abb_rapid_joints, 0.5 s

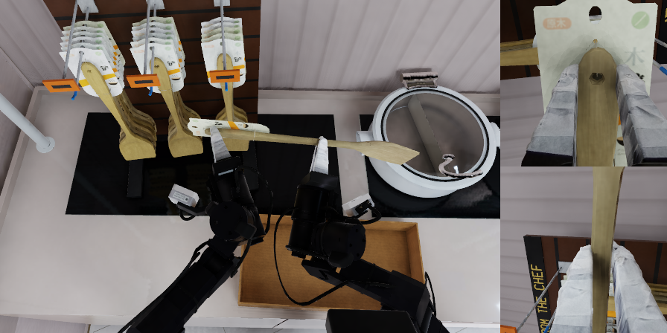R joints 64 137 -134 -55 -67 48, 398 39 431, 96 -19 18, 20 7 -98, 15. L joints -36 89 -74 -38 55 -73, 403 238 447, 93 36 12, -10 -7 99, 25. Camera 72 161 1042, 42 2 -91, 3 -100 0
T_ROB_R: MoveAbsJ [63.7,136.6,-133.8,-55.2,-67.4,47.9], vmax, fine, tool0;
T_ROB_R: g_MoveTo 15.4;
T_ROB_L: MoveAbsJ [-35.8,88.7,-73.6,-37.8,54.9,-72.8], vmax, fine, tool0;
T_ROB_L: g_MoveTo 25.1;

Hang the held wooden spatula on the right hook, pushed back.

T_ROB_R: g_MoveTo 50.3;
T_ROB_L: MoveAbsJ [-35.8,88.7,-73.6,-37.7,54.9,-72.7], vmax, fine, tool0;
T_ROB_L: g_MoveTo 0.0;
